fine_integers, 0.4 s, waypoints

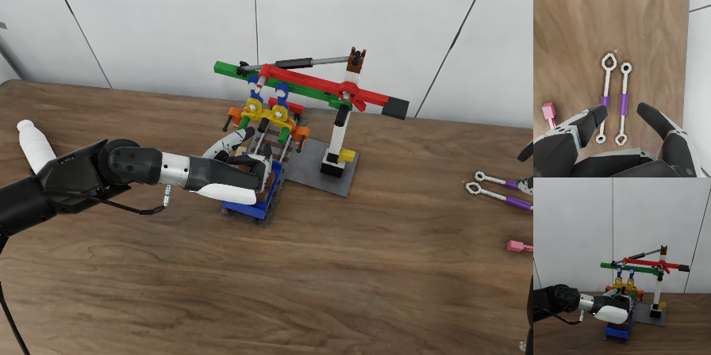R 577 -448 115, 28 -2 -96, 95 -12 28, 31, tips -9 129 179, -6 181 173, -12 129 110, -34 125 105, -51 127 109. L 558 16 154, 96 -27 -5, -23 -68 -70, 29, tips 53 131 170, 49 182 163, 41 132 105, 62 128 97, 78 128 96. Camera 170 -50 759, 46 6 -88, 12 -99 -1
57665,-44767,11507,21942,19345,2986,3076,-926,12936,17854,-620,18105,17279,-1225,12901,11033,-3407,12509,10500,-5077,12690,10887,55778,1648,15353,-17862,10297,-18971,2916,5314,13085,16988,4873,18150,16337,4074,13184,10532,6221,12832,9713,7780,12785,9577

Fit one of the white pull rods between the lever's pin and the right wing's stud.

56024,-50606,3806,24829,18518,246,2836,-915,13001,17838,-610,18055,17268,-1225,12901,11033,-3407,12509,10500,-5077,12690,10887,55794,1821,15364,-17850,10269,-18951,3582,5291,13168,16972,4851,18076,16324,4074,13184,10531,6221,12832,9712,7780,12785,9576
